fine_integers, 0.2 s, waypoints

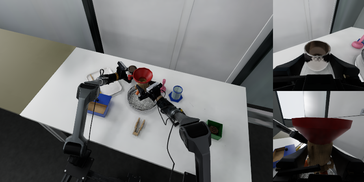R 451 107 183, 56 83 1, 83 -56 0, 64. L 627 247 42, 77 -55 -33, -59 -81 -1, 73. Camera -109 -50 928, 55 19 -82, 33 -95 -1
45074,10694,18255,-16210,-8594,-16423,6404,62717,24662,4194,21960,-7201,15682,7348

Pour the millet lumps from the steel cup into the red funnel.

45043,10739,18473,-16225,-8529,-16398,5206,63028,24697,4939,21398,-7168,16159,6288
